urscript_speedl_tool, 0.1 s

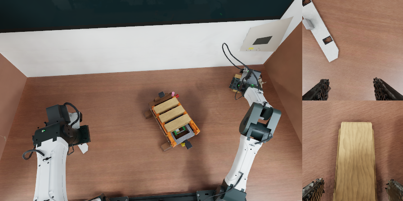R 541 839 581, 24 71 67, 94 0 -33, 64. L -302 683 199, -7 96 26, 97 0 25, 48. Camera 865, -1 88 48, 100 1 0

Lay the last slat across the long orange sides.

speedl(in_tool([0.004, 0.001, 0.002, 0.00, 0.00, 0.00]), a=5) # right
rq_move(76) # right
speedl(in_tool([0.000, 0.000, 0.000, 0.00, 0.00, 0.00]), a=5) # left
rq_move(124) # left
